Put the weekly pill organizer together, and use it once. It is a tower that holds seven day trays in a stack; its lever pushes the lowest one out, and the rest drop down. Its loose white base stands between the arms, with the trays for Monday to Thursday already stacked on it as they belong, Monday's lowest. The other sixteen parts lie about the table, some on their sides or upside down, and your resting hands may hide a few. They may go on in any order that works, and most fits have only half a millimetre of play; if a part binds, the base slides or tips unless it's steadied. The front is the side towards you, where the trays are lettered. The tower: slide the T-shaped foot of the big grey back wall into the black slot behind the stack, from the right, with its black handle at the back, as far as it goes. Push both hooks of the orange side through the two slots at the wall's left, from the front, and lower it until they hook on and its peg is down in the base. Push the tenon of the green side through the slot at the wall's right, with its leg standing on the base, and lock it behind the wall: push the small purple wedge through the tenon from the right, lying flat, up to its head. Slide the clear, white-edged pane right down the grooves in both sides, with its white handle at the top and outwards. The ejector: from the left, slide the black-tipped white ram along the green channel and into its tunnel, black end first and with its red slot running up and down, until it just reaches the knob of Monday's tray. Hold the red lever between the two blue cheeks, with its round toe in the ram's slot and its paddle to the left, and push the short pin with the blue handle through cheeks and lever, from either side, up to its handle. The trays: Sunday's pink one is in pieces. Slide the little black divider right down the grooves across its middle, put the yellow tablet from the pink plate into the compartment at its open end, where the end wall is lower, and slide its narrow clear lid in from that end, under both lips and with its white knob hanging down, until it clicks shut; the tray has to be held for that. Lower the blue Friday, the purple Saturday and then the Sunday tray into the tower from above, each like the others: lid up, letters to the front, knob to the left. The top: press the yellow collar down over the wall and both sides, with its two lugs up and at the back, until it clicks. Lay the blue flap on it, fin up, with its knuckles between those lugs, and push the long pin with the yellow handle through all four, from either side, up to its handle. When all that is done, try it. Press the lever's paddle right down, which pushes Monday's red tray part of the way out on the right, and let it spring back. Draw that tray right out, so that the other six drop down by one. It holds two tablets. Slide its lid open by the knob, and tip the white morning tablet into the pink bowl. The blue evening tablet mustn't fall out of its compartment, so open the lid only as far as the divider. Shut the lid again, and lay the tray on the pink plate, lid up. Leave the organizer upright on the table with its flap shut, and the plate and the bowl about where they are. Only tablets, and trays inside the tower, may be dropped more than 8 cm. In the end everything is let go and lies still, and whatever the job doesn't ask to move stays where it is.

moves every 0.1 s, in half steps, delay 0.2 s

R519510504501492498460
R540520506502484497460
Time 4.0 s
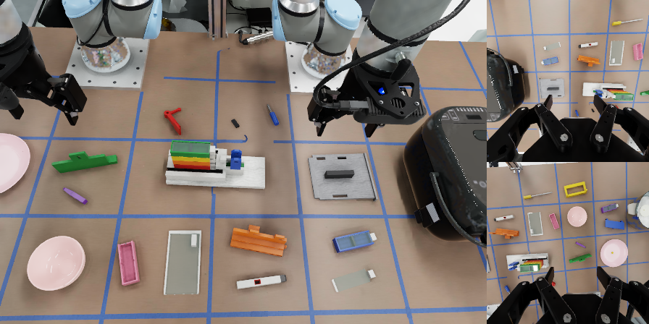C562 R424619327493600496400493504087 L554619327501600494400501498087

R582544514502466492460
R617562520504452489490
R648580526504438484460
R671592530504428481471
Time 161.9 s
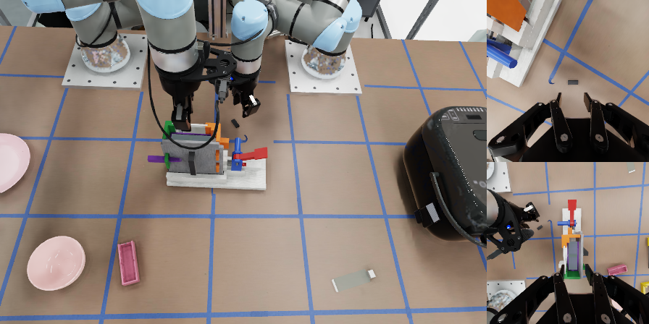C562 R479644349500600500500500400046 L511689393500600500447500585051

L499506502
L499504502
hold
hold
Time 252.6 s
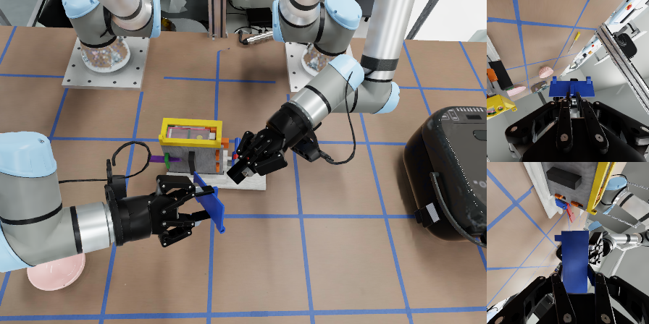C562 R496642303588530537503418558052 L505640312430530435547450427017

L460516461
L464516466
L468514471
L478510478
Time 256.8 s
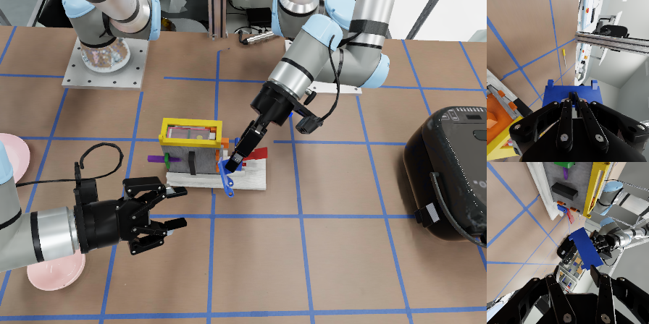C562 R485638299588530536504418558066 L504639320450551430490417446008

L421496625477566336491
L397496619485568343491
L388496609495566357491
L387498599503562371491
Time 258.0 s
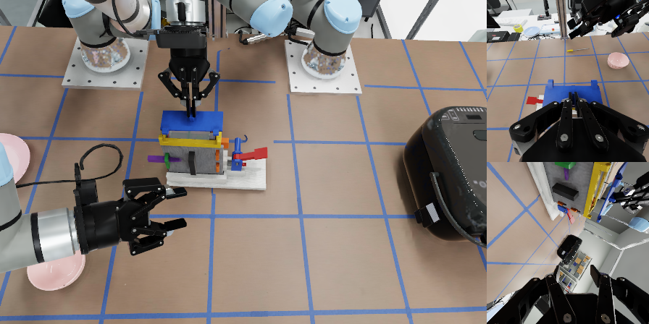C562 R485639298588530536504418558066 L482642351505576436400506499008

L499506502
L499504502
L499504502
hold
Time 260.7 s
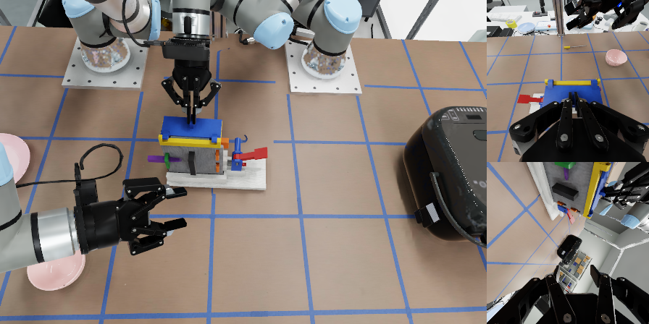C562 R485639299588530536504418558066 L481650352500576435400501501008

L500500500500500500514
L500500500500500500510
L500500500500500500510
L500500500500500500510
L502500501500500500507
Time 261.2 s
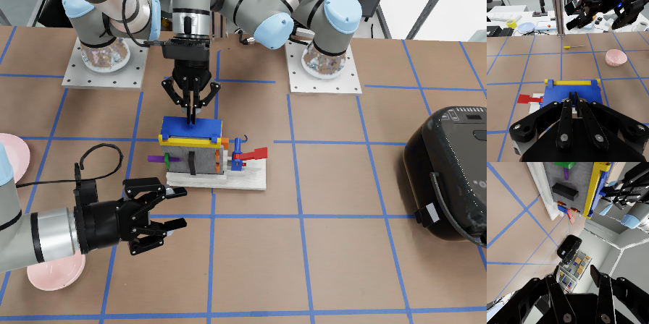C562 R485639299588530536504418558066 L481650352500576435400501501009

hold
hold
hold
hold
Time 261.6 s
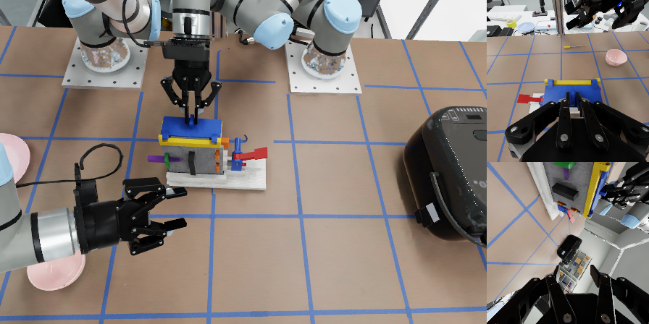C562 R485639299588530536504418558066 L481650352500576435400501501018

hold
L501498498500500500481
L498498499500500500481
L498500499500500500481
L498500499
L498500499500500500491
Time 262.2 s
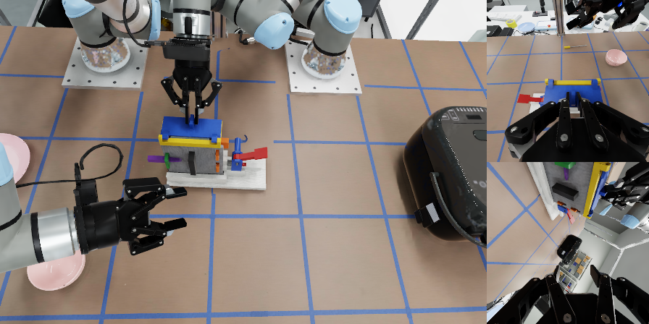C562 R485639299588530536504418558066 L482650352500576435400501501013

L498500499500500500491
L500500500500500500491
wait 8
L501500498
L499500497
L499500497500498500491
L498500495
L498500495
hold
hold
hold
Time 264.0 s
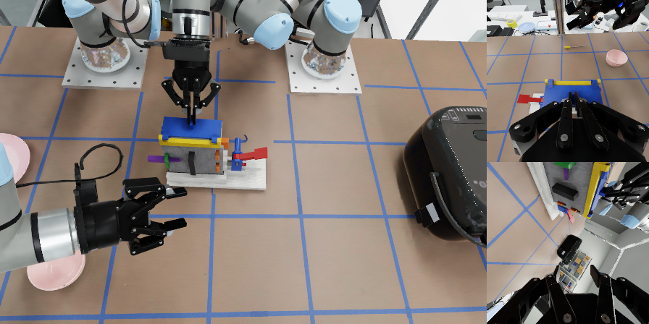C562 R485639299588530536504418558066 L481650351500576435400501500008

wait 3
L500500500500500500514
L502498501500500500510
L501498503500500500510
L501498503500500500510
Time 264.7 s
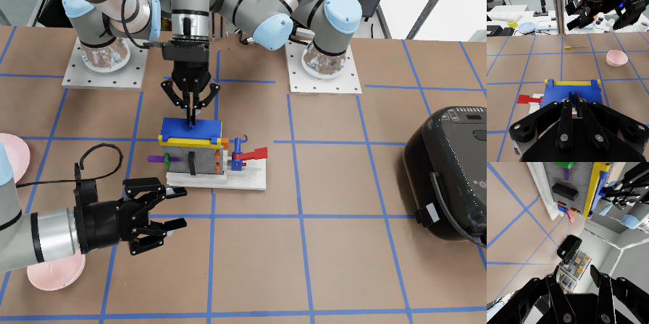C562 R485639299588530536504418558066 L481650351501576435400501500008

L501498503500500500507
hold
hold
hold
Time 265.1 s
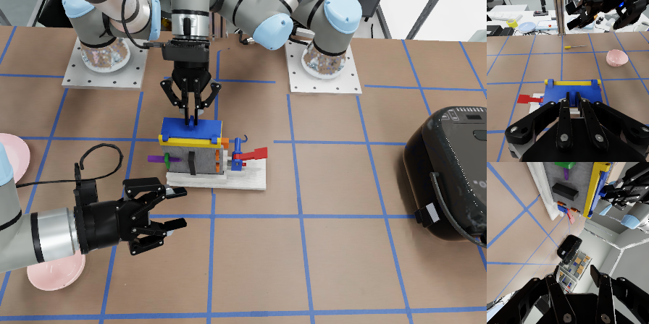C562 R485639299588530536504418558066 L481650351501576435400501500018

hold
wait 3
R499512486492498507470 L499484513
R499524474484496512470 L498466529
R498550446468492524470 L538454539512500500500
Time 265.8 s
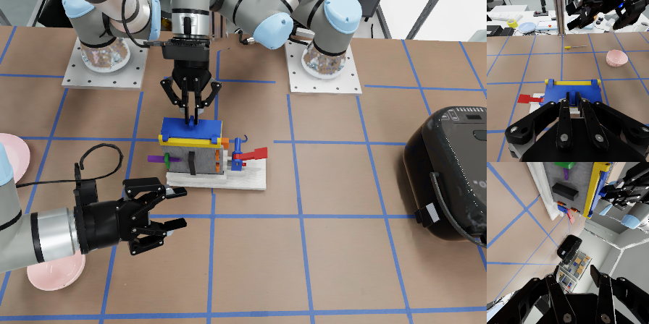C562 R485639298588530536504418558066 L481650351501576435400501500018

R499572424454488534490 L575444546523500499500
R497596400443480544480 L622452541538500501500
R497610383435474551494 L658464533550500501500
R494620371431468558500 L662476526550500501500
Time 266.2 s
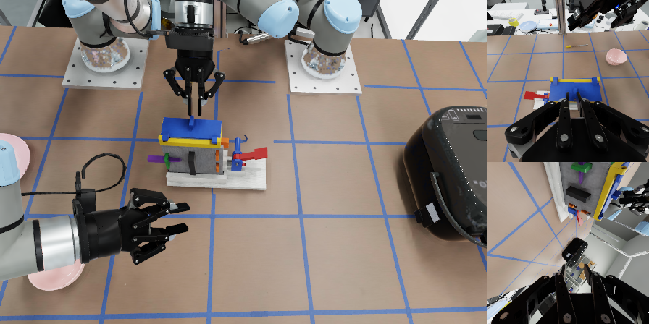C562 R485644293584541535508426567039 L485645355501579438400501500018

R494624364429464561500 L654484520547500501500
R494626359432460565500 L625488515538500501500
R495628357433458566500 L599492512531500501500
R495626357435456567500 L565494507520500502500
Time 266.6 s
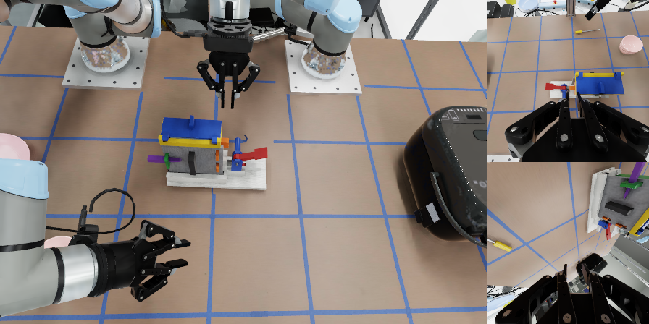C562 R484658279567568530512450586036 L504641358501589455400501500018

R494626359438454566500 L537494503512500502500
R493620365443454564500 L521494500506500501500
R494614371450454564500 L510496499
R495600387461458558500 L504496497
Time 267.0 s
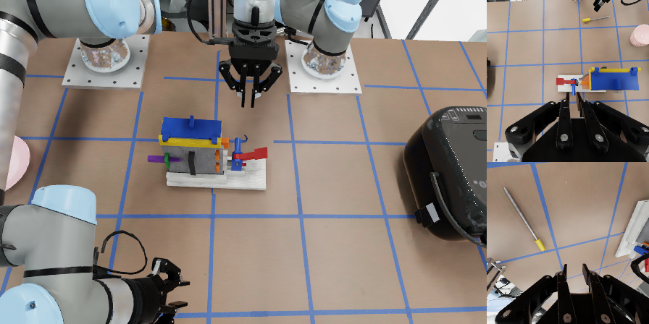C562 R484673262541590518505478597036 L513641360501594465400501500018

R495586403469462551500 L501496498
R496568425477470542500
R497552443484476532500
R497536464490484522500
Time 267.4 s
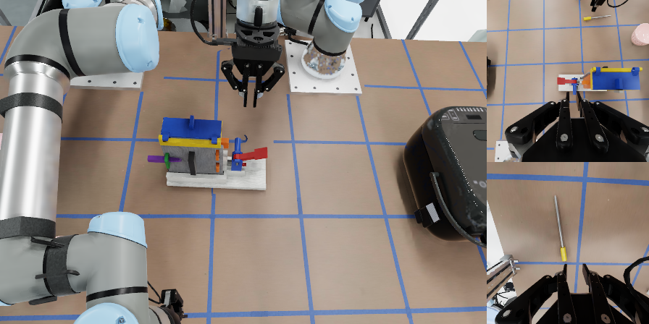C562 R483686248515599506490496599036 L514641360501594466400501500018

R498522478493490512500
R499514490496496507500
R500508496
R501506498
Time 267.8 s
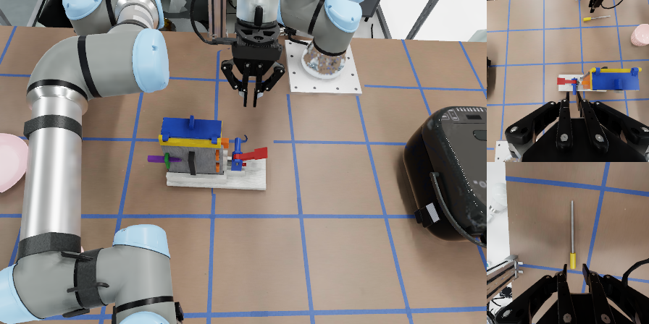C562 R483690243504600501483500598036 L514640360501594466400501500018

R500506500
R500506500
R500504500
hold
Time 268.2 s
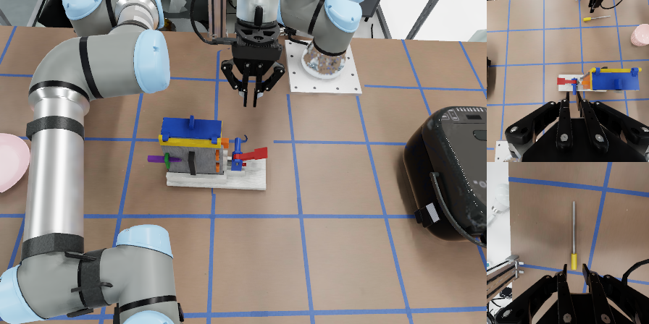C562 R483691242503600500482501598036 L514640360501594466400501500018

hold
hold
hold
hold
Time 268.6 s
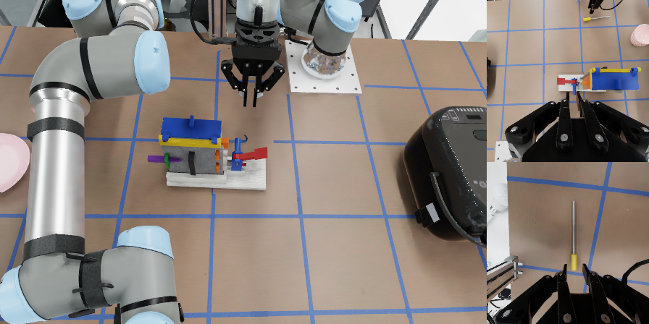C562 R483691242503600500482500598036 L514640360501594465400501500018

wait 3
R499518502
R501536503
R501558503
R501572503
R503570502
R503568502
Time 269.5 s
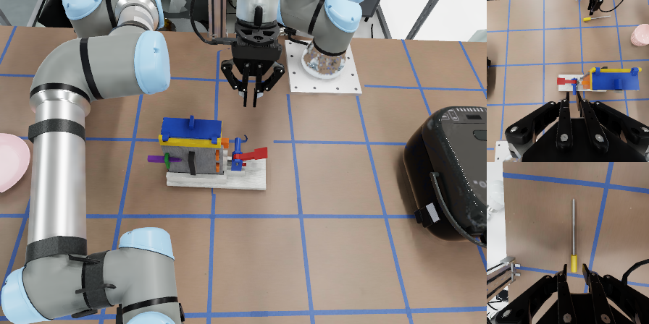C562 R483695242503600500482500598036 L514640360501594465400501500018

R503554502
R502540501
R502526501500500500494
R501516503500500500494
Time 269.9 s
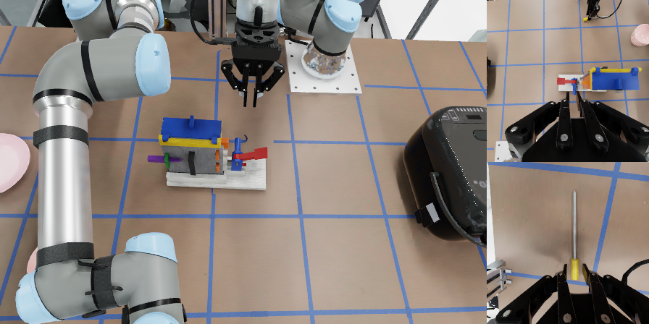C562 R483702243503600500482500598036 L514640360501594465400501500018

R501510503500500500464
R501506503500500500464
R500504500500500500468
R500500500500500500470
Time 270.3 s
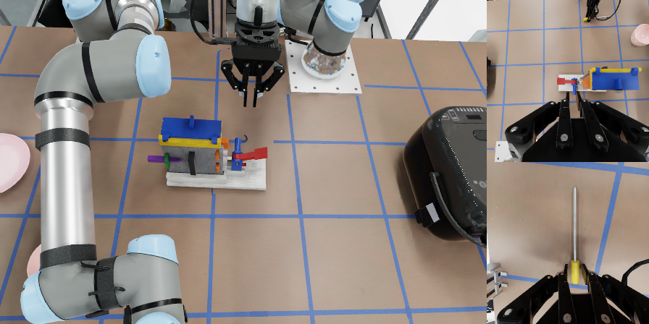C562 R483705243503600500482500598031 L514640360501594465400501500018

R500498500500500500479
R500498500500500500484
R500498500500500500484
R500498500500500500484
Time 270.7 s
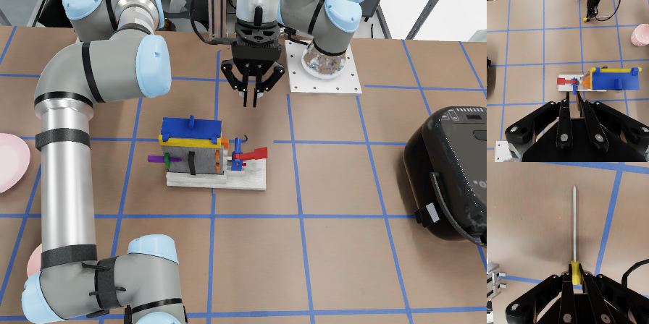C562 R483705243503600500482500598016 L514640360501594466400501500018

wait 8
R501480498 L484508505495508504500
R500462500 L468514512491518509500
R488430516500486500490 L433530525477538517500
R479404534500470500490 L403540538464554523500
R453402572500440500490 L376550550450568527500
R429410602499412502490 L358558558441578531500
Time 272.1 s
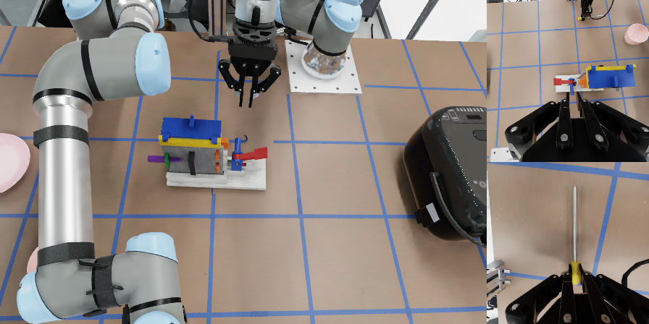C562 R483701243503600500481501598016 L510642361495592462400498507018

R413420628497392501490 L351558561435578530500
R400428646497378501490 L351558566433578529500
R395434654497372501490 L367550561436568524500
R392436660497370501490 L384544556440558521500
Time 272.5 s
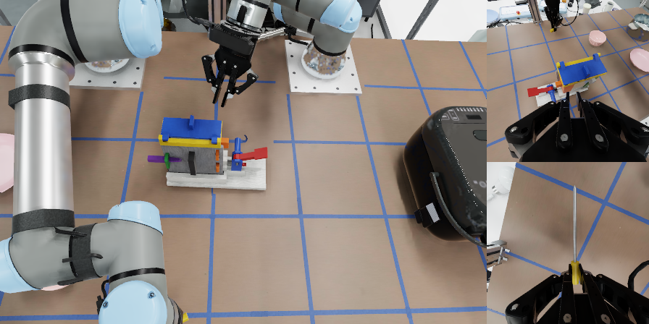C562 R476689253503600501451501587016 L494649366470580448408491538018

R393438662497368501490 L412534547452544517500
R393438662497368501490 L433526538461532512500
R393438662497366501490 L458516527475520509500
R394438661497366501490 L474510518484512505500
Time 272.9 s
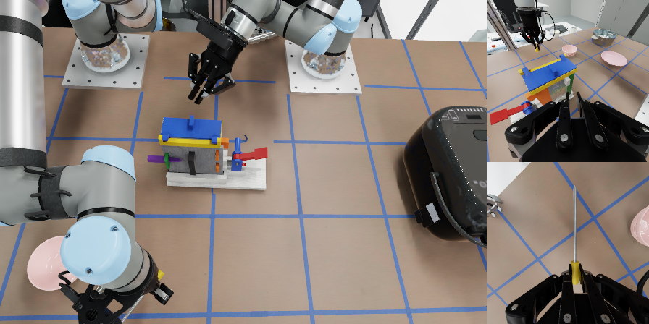C562 R464680272502600501413502549016 L479655372449562440421495562018

R392438660497366501490 L485506510492506502500
R392438660497366501490 L493504505
R392438660497366501490 L496502503
R394438661497366501490
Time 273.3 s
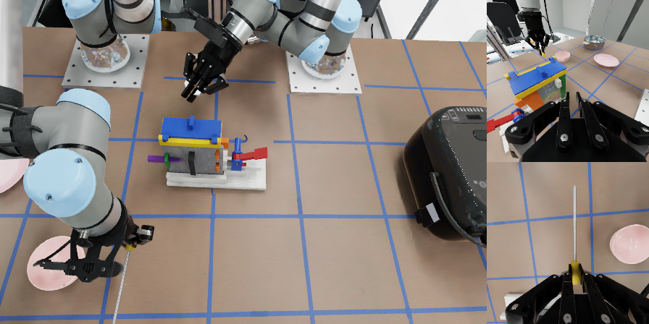C562 R451672291502600500400502496016 L475656374444555439426499567018

R394438661499366502490
R394438661499366502490
R394438661499368502490
R395440659499368502490
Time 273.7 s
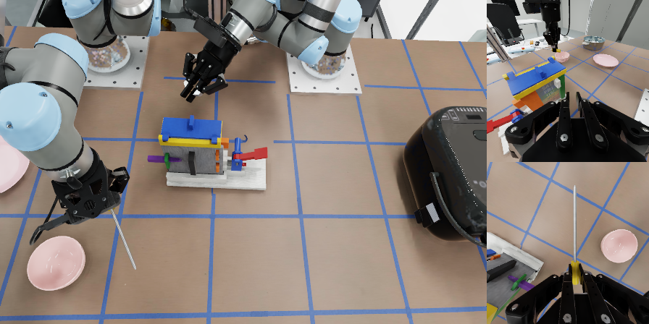C562 R438664310501600500418501443016 L475657375443555439426499567018

R401444648499376502490
R408448639501384503490
R432462618502404501490
R452472597502420501490
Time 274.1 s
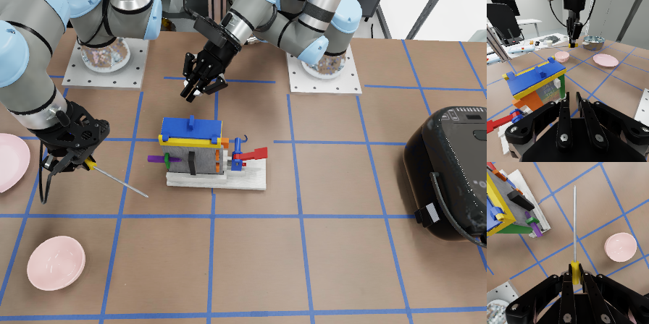C562 R426656328501600500460500409016 L474657375443555439426499567018

R482490568502446501490
R504502541502466501490
R511506525500482500490
R511508513500490500490
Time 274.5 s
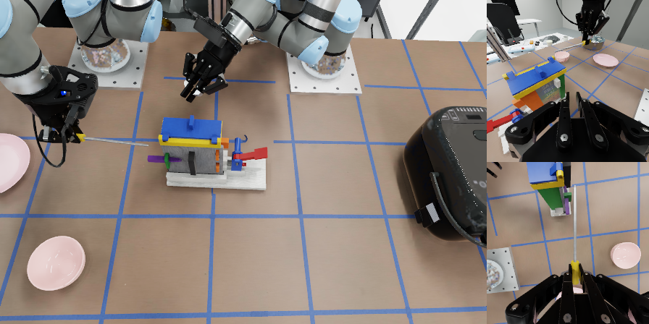C562 R419652341500600500493500400016 L475657375444555439426499567018

R508506507
R503504502
R502504501
R502504501
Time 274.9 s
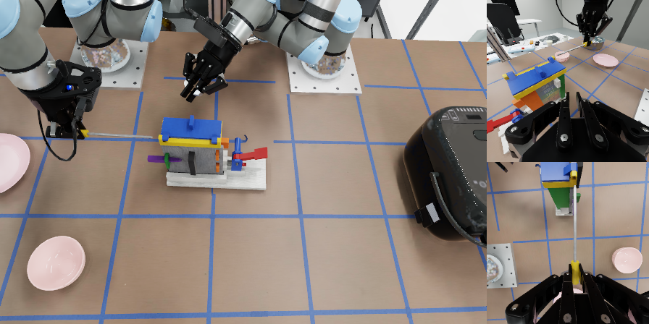C562 R420652343500600500499500400016 L475657375444555439426499567018

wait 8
R507500499
R514500499
R518500501
R517500498
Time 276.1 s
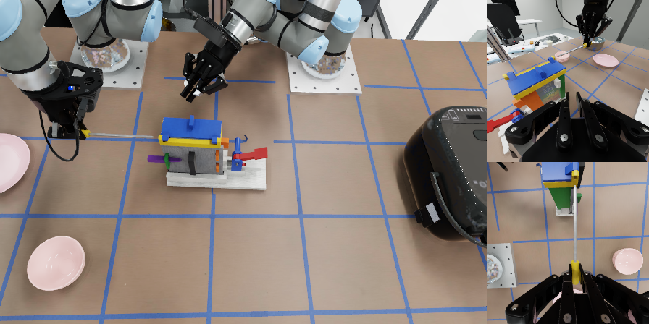C562 R421653343500600500500500400016 L475657375444555439426499567018

R514498499
R514498499
R513498498
R513498498
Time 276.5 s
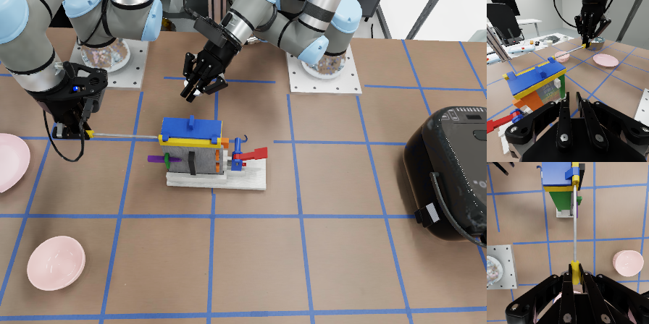C562 R423653343500600500500500400016 L475657375444555439426499567018

R513498498
R512498500
R508498498
R505498498
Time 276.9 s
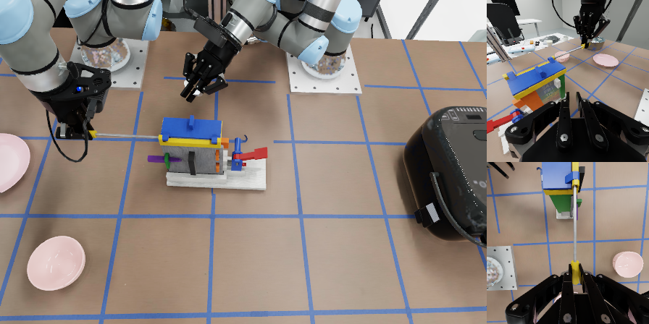C562 R425653343500600500500500400016 L475657375444555439426499567018

hold
hold
hold
hold
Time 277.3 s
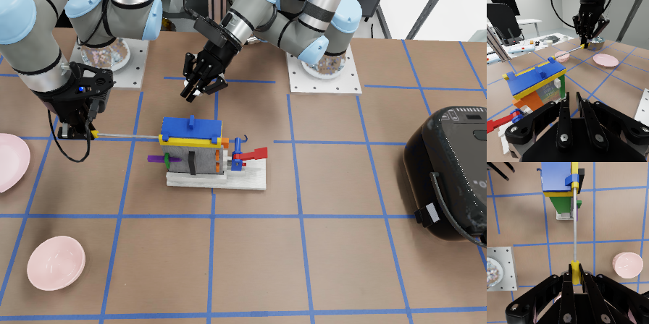C562 R425653343500600500500500400016 L475657375444555439426499567018

R504498500
R509500500
R515500502
R518500501501502503490
R527500501
R532500500
R546500500
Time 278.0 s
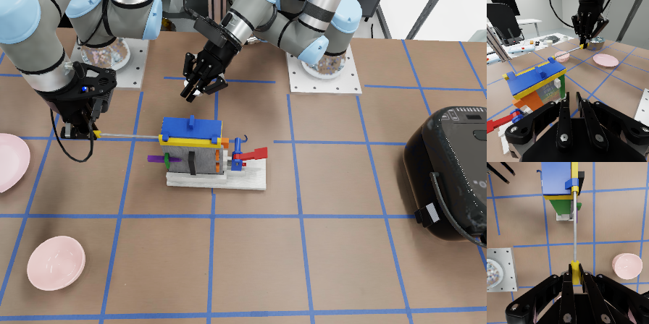C562 R427653343500600500500500400016 L475657375444555439426499567018

R555502501
R562502500
R566502500
R568500501
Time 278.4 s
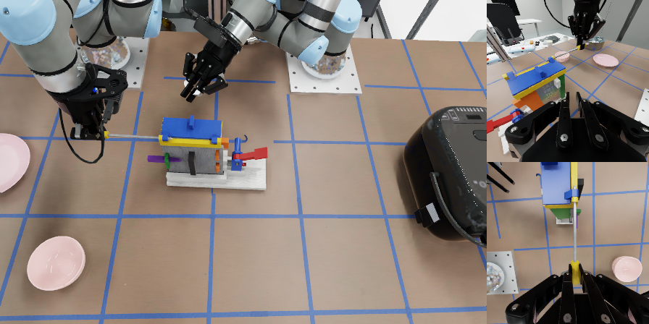C562 R432653343499600500499500400016 L475657375444555439426499567018

R569500500
R569500500
R569500500
R569500500
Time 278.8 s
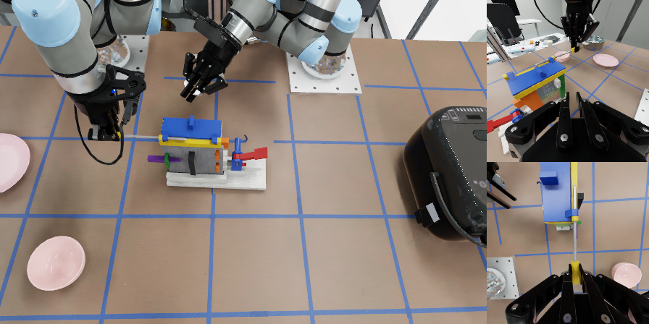C562 R440653343499600500499500400016 L475657375444555439426499567018

R566500500
R557500500
R546500500
R537502500
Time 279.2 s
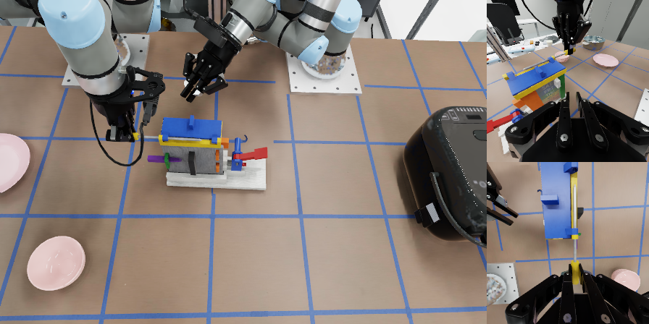C562 R448653343499600500499500400016 L475657375444555439426499567018

R530502500
R525502500
R523500499
R522500501
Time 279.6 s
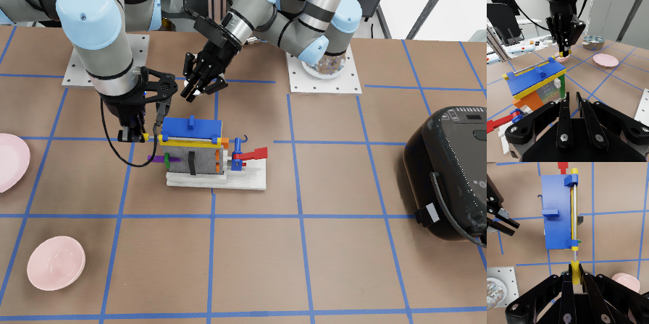C562 R453653343499600500499500400016 L475657375444555439426499567018

R522500501
R521500500
R521500500
R519500499
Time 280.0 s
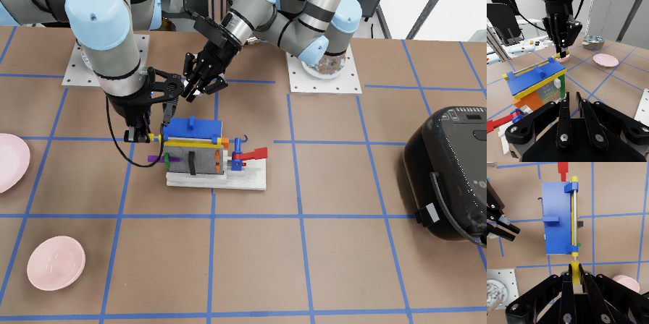C562 R456653343499600500499500400016 L475657375444555439426499567018

R518500501
R513500501
R509500500
R504500500
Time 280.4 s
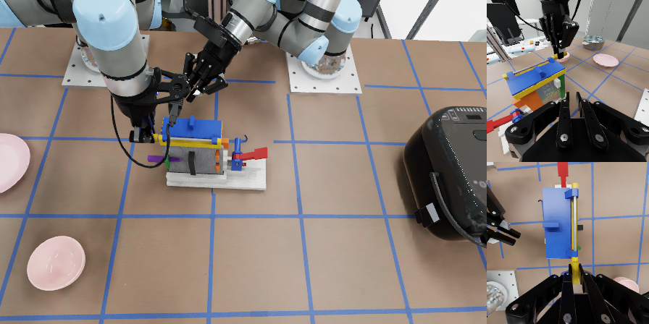C562 R459653343499600500499500400016 L475657375444555439426499567018

hold
hold
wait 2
R500502500501500498514
R500500500500500500512
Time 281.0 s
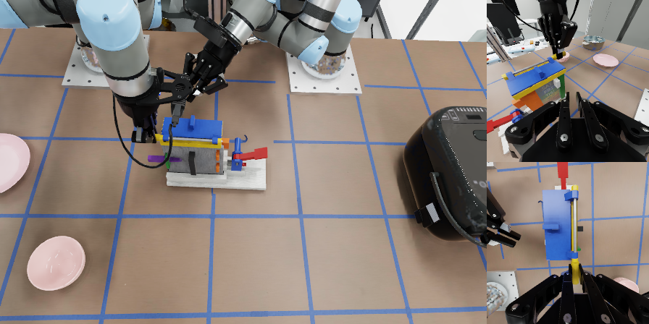C562 R459653343499600500499500400016 L475657375444555439426499567018

R500500500500500500512
R500500500500500500512
R500500500500500500511
hold
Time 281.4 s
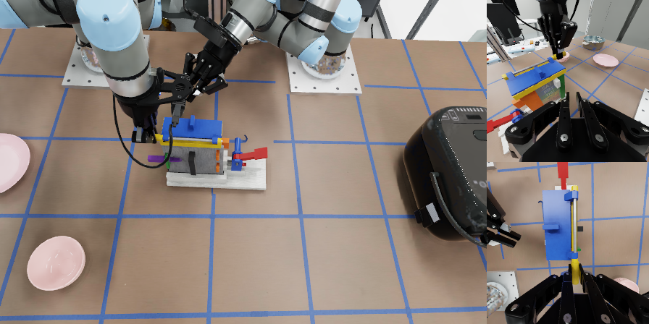C562 R460653343499600500499500400023 L475657375444555439426499567018

hold
hold
R499480502 L521502496502506497481
R499462502 L543504489503510490481
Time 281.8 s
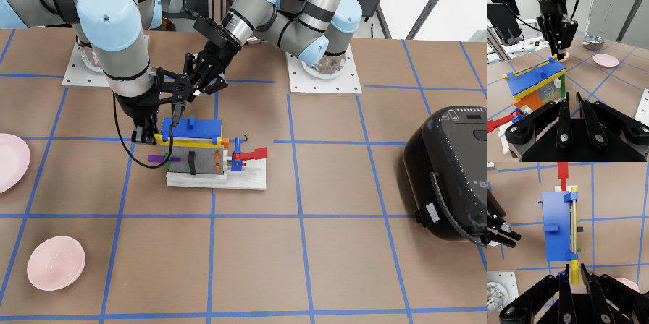C562 R460653343499600500499500400028 L475657375444555439426499567018

R476462502501500487500 L589510476505522482481
R454468504500498475500 L629514467509530475490
R421508506499498456524 L664518457512540470491
R394548509499498444524 L688520454514546467500
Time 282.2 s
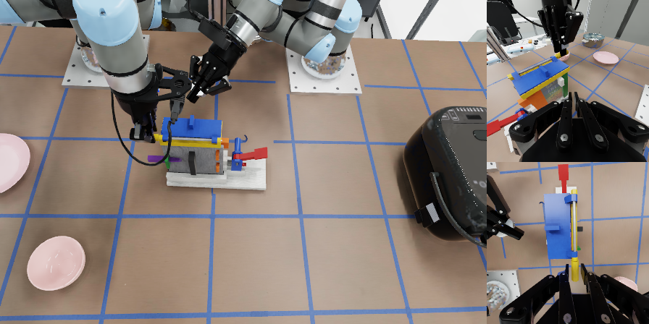C562 R459650343500600501499501400028 L479657373443558442429501570004

R384584511498500430524 L696522445515556465500
R382606514497500423524 L697522439516564463500
R419624519498500414515 L656524418520580461500
R456634521496500408500 L618524399523594458500
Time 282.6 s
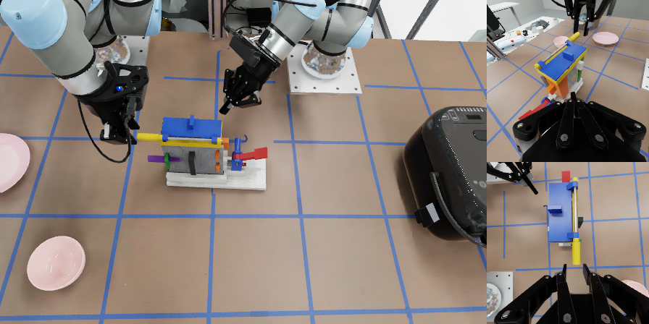C562 R448654344521598502500502400044 L501660366444570456444506582000

R504632521496502408500 L579530400525594464500
R541626521496502413500 L548538406525590468500
R558608519497502423500 L534542432519566479500
R565592518498502435500 L526546457511544488500
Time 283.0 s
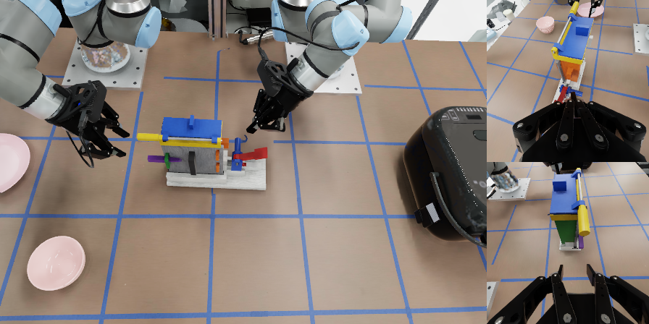C562 R441670346555584502501502400052 L516663355446582482476505597000

R556570515499502449500 L517536478506524494500
R546554512499502461500 L510526490504512497500
R530536508499502474500 L507514495
R518522505500502484500 L504508497
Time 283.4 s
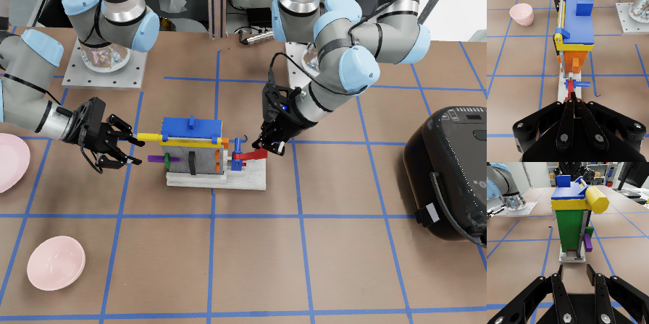C562 R448682348576565501501501400052 L519668349450586499498500600000

R510512503499500493500 L503504499
R505506503
hold
hold
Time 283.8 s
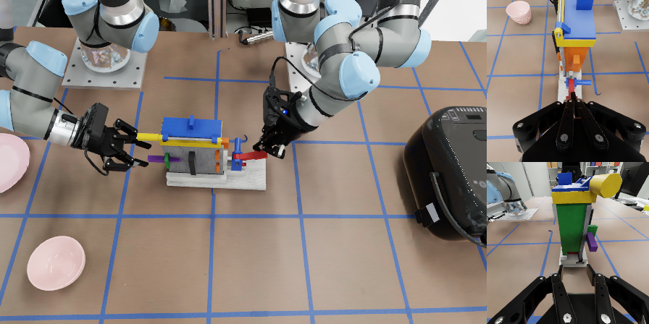C562 R451685349581558500500500400052 L520670348450587500500500600000

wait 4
L505512498
L510524499
L516536500
L521546500
L520550502
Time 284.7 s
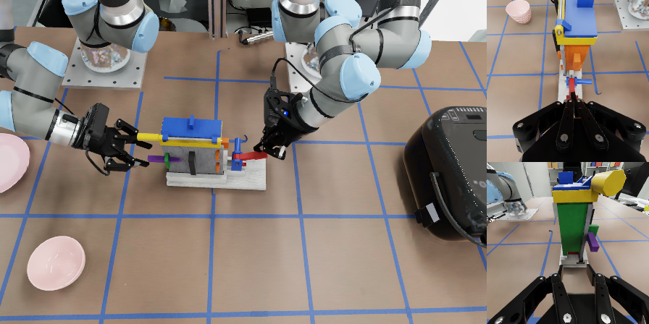C562 R451686349582558501501500400052 L521671348450587500500500600000

L518554501
L513556501
L508558502
L503560502
